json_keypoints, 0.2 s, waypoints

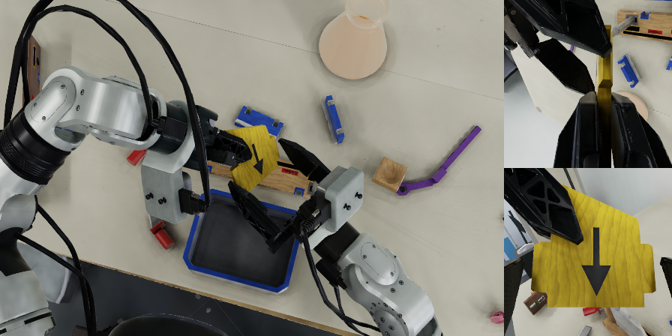R 284 -15 219, 55 84 5, 78 -49 -38, 83. L 289 11 240, 14 -61 -78, 18 79 -59, 7. Camera 102 -44 918, 25 6 -97, 22 -98 0
{"right": {"points": [218.9, -115.3, 213.9, 244.0, 10.4, 239.0, 324.7, -40.2, 200.0]}, "left": {"points": [272.6, 84.2, 333.6, 291.8, 21.3, 232.4, 287.1, 0.4, 248.0]}}

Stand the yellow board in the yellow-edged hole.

{"right": {"points": [207.2, -136.1, 214.0, 232.3, -10.5, 240.1, 313.4, -61.2, 200.6]}, "left": {"points": [282.8, 78.0, 334.9, 295.7, 7.9, 237.8, 294.3, -7.3, 250.7]}}
